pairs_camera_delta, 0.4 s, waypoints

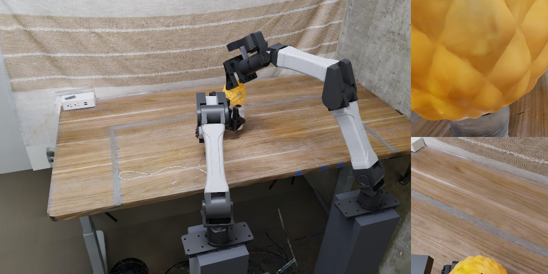R 110 -196 1389, -55 15 82, 73 -39 56, 66. L 136 -73 1486, 77 -36 53, 64 43 -64, 47. Camera 832, 0 -82 -57

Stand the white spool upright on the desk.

R: position x=+8 y=+0 z=+2 rotation rx=+0.1 ry=+1.7 rz=+0.0 grip=-14 | L: position x=-15 y=-4 z=+3 rotation rx=+0.3 ry=-1.8 rz=-1.2 grip=-7
